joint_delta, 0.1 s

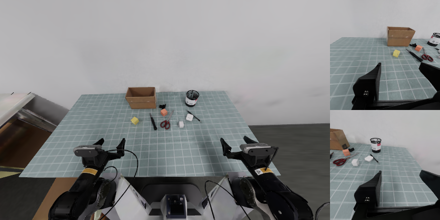R joints -2 1 1 8 25 -12, 175 -287 125, 93 1 -37, 5 -100 8, 100. L joints -1 0 3 -1 21 -1, 177 288 118, 93 -3 -37, -2 -100 3, 100. Camera 19 30 564, 61 1 -79, 0 -100 -2

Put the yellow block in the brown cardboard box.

L496521489502499501500
